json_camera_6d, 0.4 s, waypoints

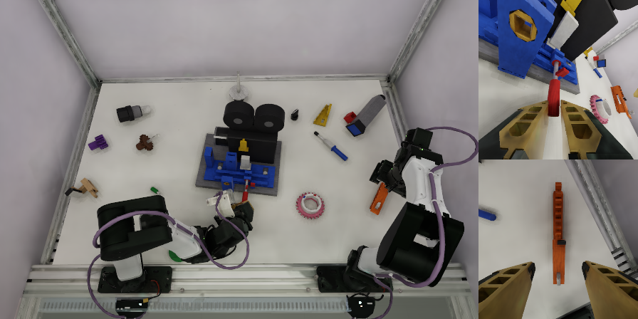R 440 75 951, 17 31 94, 84 45 -30, 63. L 14 137 984, 39 -51 77, 79 -23 -56, 16. Camera 966, -2 -49 -87
{"right": {"position": [0.440, 0.075, 0.951], "rotation": [0.509, -0.842, 0.181, 0.843, 0.445, -0.301], "gripper": 0.063}, "left": {"position": [0.014, 0.137, 0.984], "rotation": [-0.462, -0.830, -0.313, 0.794, -0.230, -0.562], "gripper": 0.016}}

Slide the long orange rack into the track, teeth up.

{"right": {"position": [0.440, 0.076, 0.951], "rotation": [0.509, -0.842, 0.181, 0.843, 0.445, -0.301], "gripper": 0.063}, "left": {"position": [0.008, 0.151, 0.973], "rotation": [-0.441, -0.835, -0.328, 0.812, -0.217, -0.542], "gripper": 0.000}}
